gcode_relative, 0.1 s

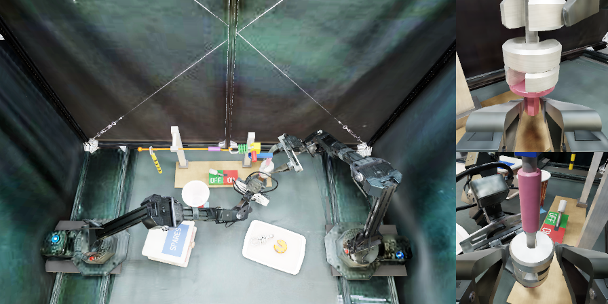R 290 -155 137, -35 86 -37, 92 38 0, 49. L 282 -144 44, 82 -54 -21, -55 -83 -2, 16. Camera -210 14 1242, 45 -1 -89, 1 -100 2

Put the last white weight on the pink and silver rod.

T1 G91 G1 X0.0 Y0.0 Z0.0 A0.0 B0.0 C0.0 S36.0
T2 G91 G1 X0.0 Y0.0 Z0.0 A0.0 B0.0 C0.0 S2.2
